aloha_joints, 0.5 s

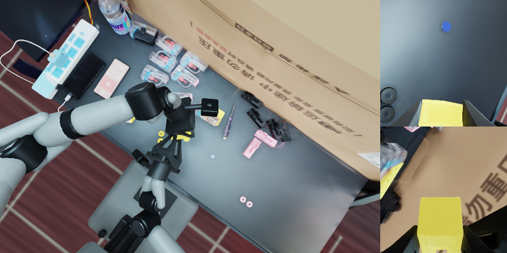R joints -20 29 -82 -109 -110 56 -44, 429 54 118, 94 20 -30, 14 56 81, 26. L joints -40 24 -35 -95 16 77 -62, 472 29 133, -14 -57 -81, -74 -49 47, 26. Camera 441 -2 834, 6 6 -100, 59 -81 -1
[-0.695, 0.423, -0.617, -1.655, 0.276, 1.352, -1.084, 0.29, -0.354, 0.510, -1.423, -1.909, -1.921, 0.971, -0.772, 0.29]

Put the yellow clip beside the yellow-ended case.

[-0.731, 0.494, -0.706, -1.705, 0.247, 1.292, -1.090, 0.17, -0.625, 0.909, -1.490, -2.257, -1.640, 0.657, -0.834, 0.43]
